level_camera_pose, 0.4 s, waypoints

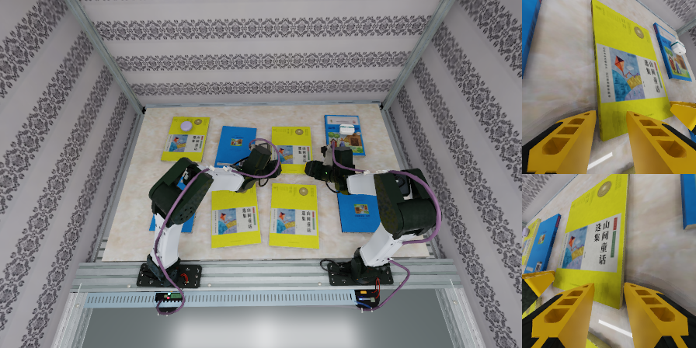R 191 824 490, -43 67 61, 87 49 7, 38. L 35 825 500, 46 66 59, 87 -47 -16, 38. Camera 848, -1 87 49, 100 1 0
R548706373457567561587549507038 L509706375546566559587453484038

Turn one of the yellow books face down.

R544708372455567559586551507038 L512712371546571553588454485037
